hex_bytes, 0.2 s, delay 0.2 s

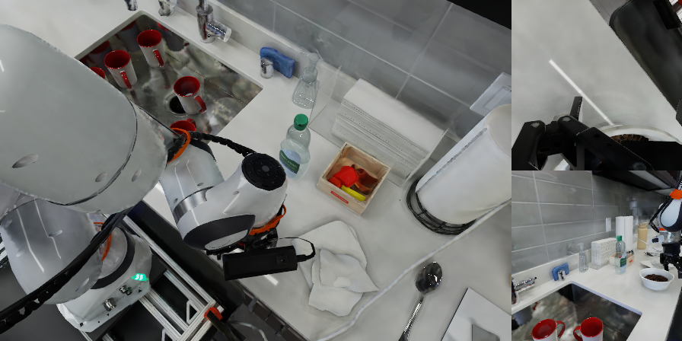R -33 777 175, -15 98 -13, -97 -17 -16, 88. Camera 822, 1 90 45, 100 -1 0

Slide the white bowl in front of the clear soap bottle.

7598067F27F5802820018
